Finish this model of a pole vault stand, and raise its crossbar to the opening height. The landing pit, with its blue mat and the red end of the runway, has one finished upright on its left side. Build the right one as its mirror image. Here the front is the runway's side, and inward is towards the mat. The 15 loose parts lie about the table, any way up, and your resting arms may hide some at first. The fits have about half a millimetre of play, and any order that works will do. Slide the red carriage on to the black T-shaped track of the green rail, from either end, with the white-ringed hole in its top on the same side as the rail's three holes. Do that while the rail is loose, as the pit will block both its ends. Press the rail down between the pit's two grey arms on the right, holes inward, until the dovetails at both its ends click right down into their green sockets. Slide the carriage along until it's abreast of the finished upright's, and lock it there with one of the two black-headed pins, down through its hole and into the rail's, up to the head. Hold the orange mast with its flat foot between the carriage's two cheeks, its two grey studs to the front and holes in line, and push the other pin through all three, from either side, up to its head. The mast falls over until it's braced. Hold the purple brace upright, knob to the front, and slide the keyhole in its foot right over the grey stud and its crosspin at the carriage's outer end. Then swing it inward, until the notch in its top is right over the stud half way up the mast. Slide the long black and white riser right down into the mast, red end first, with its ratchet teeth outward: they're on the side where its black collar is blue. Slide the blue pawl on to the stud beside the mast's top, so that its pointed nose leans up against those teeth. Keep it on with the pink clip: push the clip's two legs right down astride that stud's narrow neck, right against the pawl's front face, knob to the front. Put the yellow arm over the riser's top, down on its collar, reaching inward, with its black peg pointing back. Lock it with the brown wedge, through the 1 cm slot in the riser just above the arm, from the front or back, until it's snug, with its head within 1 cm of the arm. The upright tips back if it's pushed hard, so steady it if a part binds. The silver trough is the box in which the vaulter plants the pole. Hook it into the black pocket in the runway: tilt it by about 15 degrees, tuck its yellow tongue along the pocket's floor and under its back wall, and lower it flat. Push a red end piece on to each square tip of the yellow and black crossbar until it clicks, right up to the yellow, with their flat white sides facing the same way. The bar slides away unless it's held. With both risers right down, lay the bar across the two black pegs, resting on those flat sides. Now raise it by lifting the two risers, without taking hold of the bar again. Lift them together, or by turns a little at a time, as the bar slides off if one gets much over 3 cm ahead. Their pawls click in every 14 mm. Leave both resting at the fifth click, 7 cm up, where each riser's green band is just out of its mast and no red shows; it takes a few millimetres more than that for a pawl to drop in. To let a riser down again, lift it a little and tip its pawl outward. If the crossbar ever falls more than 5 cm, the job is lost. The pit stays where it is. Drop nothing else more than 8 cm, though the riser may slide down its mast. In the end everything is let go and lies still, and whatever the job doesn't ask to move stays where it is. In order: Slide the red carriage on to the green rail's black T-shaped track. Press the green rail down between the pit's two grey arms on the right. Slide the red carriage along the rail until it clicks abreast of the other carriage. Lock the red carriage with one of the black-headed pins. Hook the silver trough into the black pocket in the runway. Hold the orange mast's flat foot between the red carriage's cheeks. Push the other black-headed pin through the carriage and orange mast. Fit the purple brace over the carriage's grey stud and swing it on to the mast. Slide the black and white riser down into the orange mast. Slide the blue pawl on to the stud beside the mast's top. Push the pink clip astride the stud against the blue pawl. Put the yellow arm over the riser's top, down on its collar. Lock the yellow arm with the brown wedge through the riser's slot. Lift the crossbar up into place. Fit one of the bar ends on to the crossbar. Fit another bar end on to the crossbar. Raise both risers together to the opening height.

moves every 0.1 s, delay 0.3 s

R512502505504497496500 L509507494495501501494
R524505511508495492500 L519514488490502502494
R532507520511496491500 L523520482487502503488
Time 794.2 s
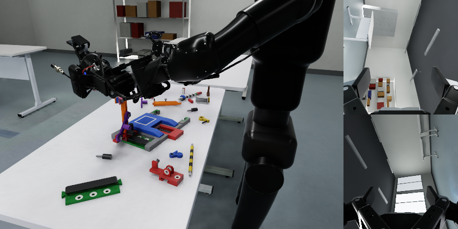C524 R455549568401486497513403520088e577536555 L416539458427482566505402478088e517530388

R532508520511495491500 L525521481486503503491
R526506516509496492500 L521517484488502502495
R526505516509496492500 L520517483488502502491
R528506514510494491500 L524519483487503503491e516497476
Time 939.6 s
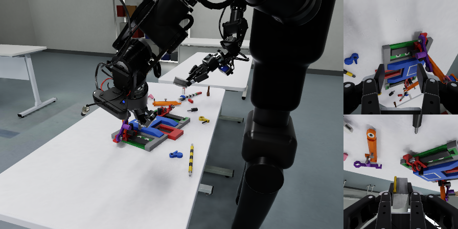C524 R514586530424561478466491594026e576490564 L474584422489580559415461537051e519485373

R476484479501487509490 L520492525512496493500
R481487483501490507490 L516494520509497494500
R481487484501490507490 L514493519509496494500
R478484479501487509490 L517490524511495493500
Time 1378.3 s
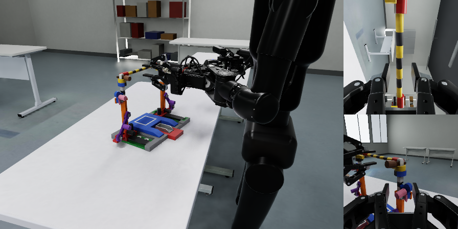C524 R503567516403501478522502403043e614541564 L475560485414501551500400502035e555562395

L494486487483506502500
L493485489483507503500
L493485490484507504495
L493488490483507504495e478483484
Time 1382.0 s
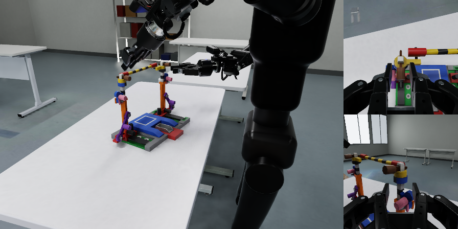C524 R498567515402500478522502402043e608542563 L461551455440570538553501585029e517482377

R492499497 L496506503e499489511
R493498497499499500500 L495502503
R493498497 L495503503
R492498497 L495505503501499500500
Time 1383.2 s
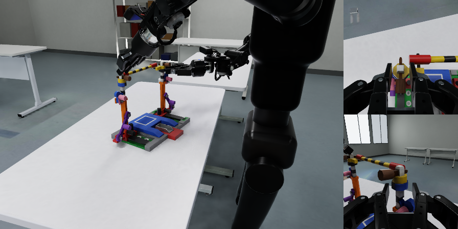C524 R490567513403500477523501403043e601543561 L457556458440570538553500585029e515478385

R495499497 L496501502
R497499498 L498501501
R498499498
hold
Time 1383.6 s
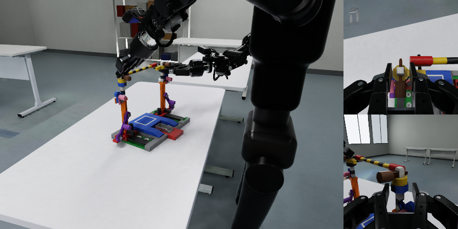C524 R488567513403500477523501403043e599543561 L455558459440570537553500585029e514477387

hold
hold
hold
hold
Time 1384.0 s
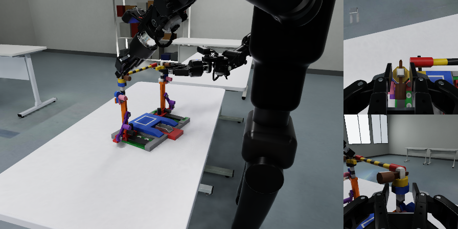C524 R488566512403500477523501403043e599544561 L455558459440570537553500585029e514477388

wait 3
R500500500500499500477 L500500500500500500478
R500500500500499500477 L500500500500500500478
R500500502500500500486 L500500500500500500488
R500500502500501500491 L500500500500500500495
R500500501500500500491 L500500500500500500495
R501500500500500500491 L500500500500500500495
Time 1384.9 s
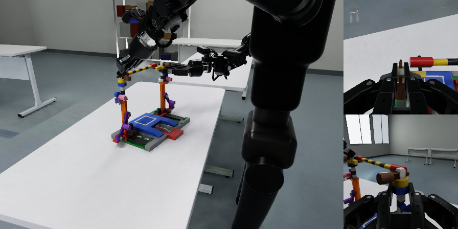C524 R488566512403500476524501403030e599544561 L455558459440570537553500585012e514477388

hold
hold
hold
hold
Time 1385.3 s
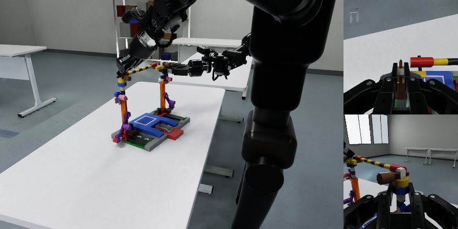C524 R488566512403500477523501403030e599543561 L455558459440570537553500585012e514477388

R500497500 L500497500
R500494500 L500494500
R500493500 L500493500
R499492500 L500492500
R499492500 L500491500e504489503
R499492500 L500492500e504488504
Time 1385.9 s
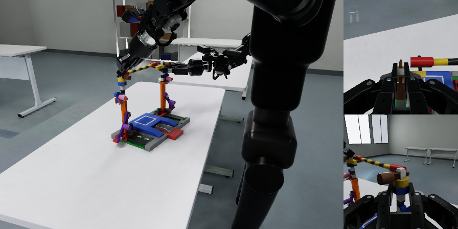C524 R488565512403500477523501403030e599543561 L455557459440570537553500585012e515476388

R499492500 L500492501
R499492500 L500492501
R500492500 L500493501
R500492500 L500492500
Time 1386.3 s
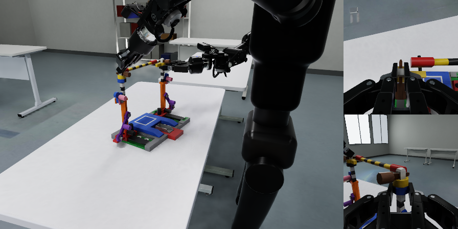C524 R488562512403501477523501403030e599542562 L455554459440571537553500585012e516473388

R499492500 L500491500e505490502
R499493500e496493504 L500492500e505489504
R499492500e496493504 L500492501
R500491499 L500492501
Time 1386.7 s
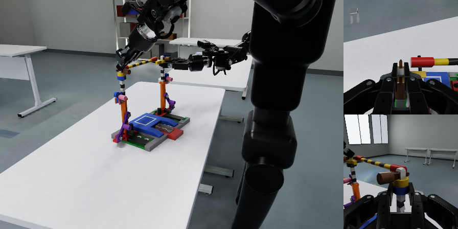C524 R488560512403500477523501403030e599540563 L455551459440571537552500585012e517472388

R500492499 L500493501
R499493500 L500492500
R499492500 L500491500
R500492500 L500492500e505491502
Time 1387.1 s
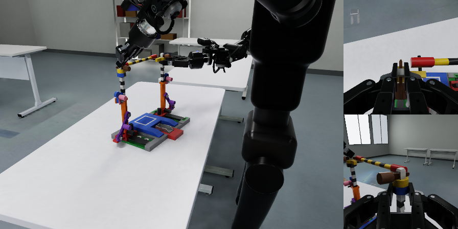C524 R488557512403500477523501403030e598539564 L455549459440571537553500585012e518469389

R500492500 L500492500e505491503
R499492500 L500491501
R499493499 L500493501
R499493499 L499493500
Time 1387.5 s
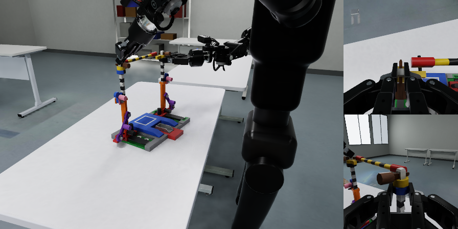C524 R488555512403500477523501403030e598538565 L455546459440571537552500585012e520467389

R500492500 L499491500
R500492500 L500492500
R499492500 L500492500
R499492500 L500491500e506492502
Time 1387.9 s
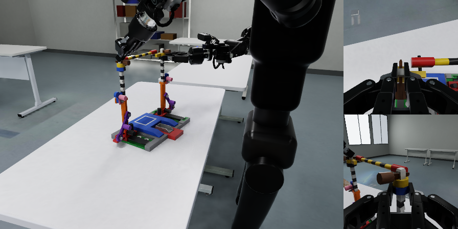C524 R488552512403500477523501403030e598537565 L455544459440571537553500585012e521465389

R500492500e503502499 L499492500e506491503
R500493500e504503499 L499492501
R500494498 L499491501
R500492498 L499492500
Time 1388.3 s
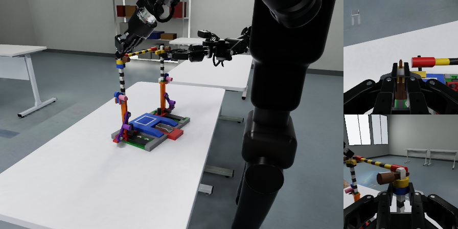C524 R488549513403500477523501403030e599536566 L456541459440571537553500585012e522463389

R500494499 L499495500
R500498500 L499497500
L499497500
L500497500
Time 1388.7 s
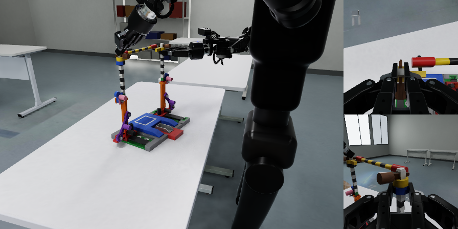C524 R488547512403500477523501403030e599536566 L456539459440571537553500585012e523462390

L500498500
hold
hold
hold
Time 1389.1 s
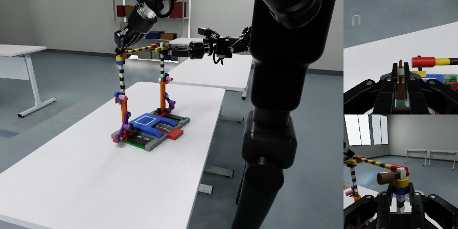C524 R488547512403500477523501403030e599536566 L455539459440571537553500585012e523462389

R500501500 L500501500
R500502500 L500502500
R500504500 L500503500
R500505499 L500504500
R500505499 L500503500
R500505499 L500502500
R501505499
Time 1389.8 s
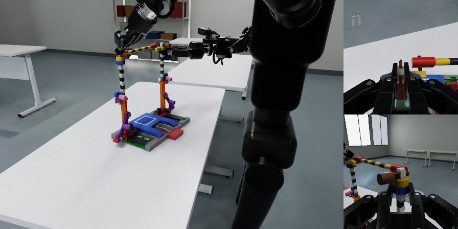C524 R488547513403499477523501403030e599536566 L455539459439570538553500585012e523462389

R501504499
R501504500
R501504500
hold
